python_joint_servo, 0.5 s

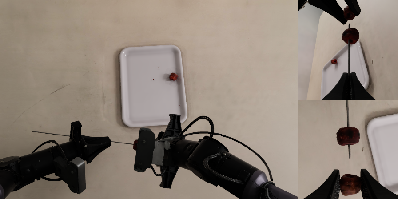R joints 46 87 -54 5 36 -35, 199 -12 134, 21 36 -91, 98 -14 17, 24. L joints 0 80 -13 81 -59 29, 210 118 134, 37 -84 -39, -63 8 -77, 2. Camera 92 8 883, 29 0 -96, 1 -100 0
right.servo_j([0.808, 1.513, -0.936, 0.091, 0.629, -0.602])
right.gripper.move(0.024)
left.servo_j([-0.007, 1.401, -0.223, 1.413, -1.037, 0.501])
left.gripper.move(0.002)

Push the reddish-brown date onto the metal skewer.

right.servo_j([0.826, 1.548, -0.970, 0.081, 0.629, -0.575])
right.gripper.move(0.020)
left.gripper.move(0.000)
